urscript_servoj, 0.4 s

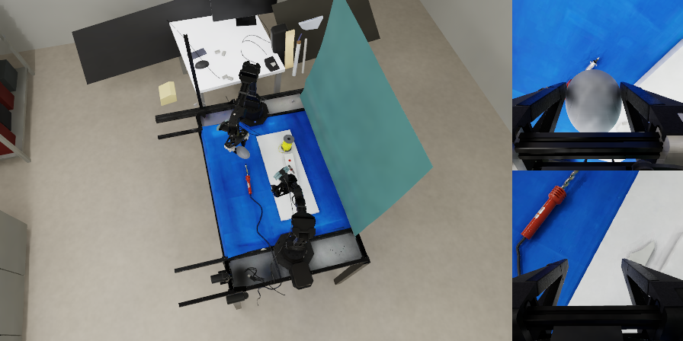R joints -17 -7 48 72 33 -103, 2 -96 115, -34 66 -67, 89 46 1, 60. L joints -31 -1 18 8 68 114, -159 147 152, 7 -13 -99, 85 53 -1, 56. Camera -306 -850 1864, 11 44 -89, 97 -24 0
servoj([-0.2976, -0.1233, 0.8369, 1.2632, 0.5715, -1.7992]) # right
rq_move(5) # right
servoj([-0.5463, -0.0200, 0.3194, 0.1408, 1.1934, 1.9972]) # left
rq_move(22) # left

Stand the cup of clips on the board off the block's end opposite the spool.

servoj([-0.2857, -0.1117, 0.8226, 1.2674, 0.5670, -1.7921]) # right
rq_move(0) # right
servoj([-0.2799, 0.2235, 0.0897, 0.1105, 1.1586, 2.3135]) # left
rq_move(192) # left
